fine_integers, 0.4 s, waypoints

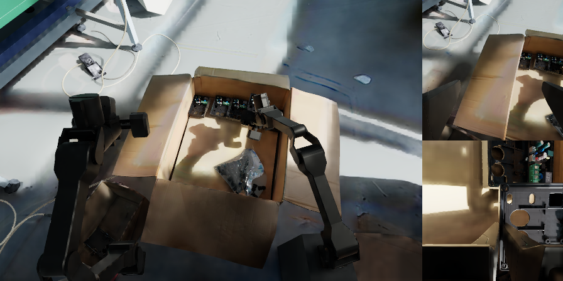R 605 -156 65, 53 9 -84, 82 -29 49, 2. L 355 304 481, 79 -1 -62, 1 -100 2, 86. Camera -48 50 1061, 48 0 -88, -3 -100 -2
60528,-15561,6471,22164,16950,7242,209,35469,30364,48136,28143,195,13656,8600

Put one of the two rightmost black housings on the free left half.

53483,-8090,9678,20453,20728,6455,0,35469,30365,48139,28144,190,13658,8600
